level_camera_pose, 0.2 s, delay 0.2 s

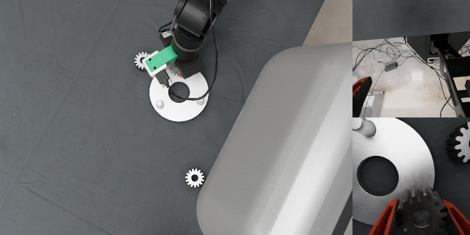R 6 881 256, -17 98 -10, -50 0 87, 42. L -8 743 -197, 26 96 -14, 55 -3 83, 97. Camera 924, 0 99 15, 100 0 0
R501720314483598490450500587042 L498686201526596486555497583097

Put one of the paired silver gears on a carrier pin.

R501725314482598489450500586000
